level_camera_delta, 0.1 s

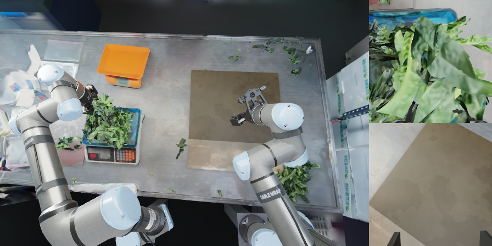R 207 802 249, -19 93 32, 87 0 50, 87. L -480 848 315, 0 100 0, 9 0 100, 53. Camera 1137, -5 97 25, 100 5 0

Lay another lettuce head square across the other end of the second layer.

R500500500500500500501 L500503499500500500501
